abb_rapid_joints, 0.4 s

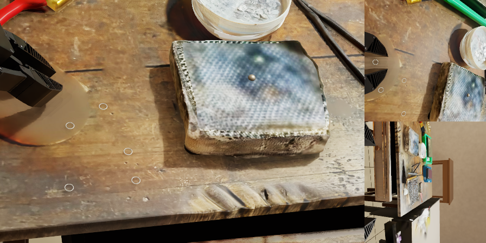R joints 21 -30 -95 -146 -51 77 66, 264 -445 230, 89 37 -25, 38 -93 -1, 94. L joints 84 126 87 -90 74 46 -21, 598 192 23, 41 -50 -76, -77 -64 0, 19. Camera 1 -2 708, 66 5 -75, 23 -96 14
T_ROB_R: MoveAbsJ [21.4,-30.2,-94.6,-146.5,-51.2,77.3,65.5], vmax, fine, tool0;
T_ROB_R: g_MoveTo 94.4;
T_ROB_L: MoveAbsJ [84.1,126.1,86.9,-90.1,74.2,46.1,-20.6], vmax, fine, tool0;
T_ROB_L: g_MoveTo 18.6;

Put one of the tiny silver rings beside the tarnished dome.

T_ROB_L: MoveAbsJ [84.9,126.2,86.6,-89.9,74.0,45.4,-20.1], vmax, fine, tool0;
T_ROB_L: g_MoveTo 19.3;
